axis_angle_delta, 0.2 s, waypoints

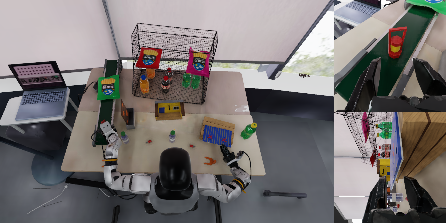R 245 -303 67, 91 42 0, 1 -2 -100, 25. L 342 380 111, 72 50 -48, 58 -82 2, 47. Camera -146 44 1126, 51 -2 -86, -1 -100 2

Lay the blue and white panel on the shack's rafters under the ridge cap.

right position: 1.0 0.5 0.0; rotation: 0.86 0.49 -0.16 0.5; gripper: 2.5
left position: 0.0 0.0 0.0; rotation: -0.17 -0.95 -0.26 0.1; gripper: 4.8
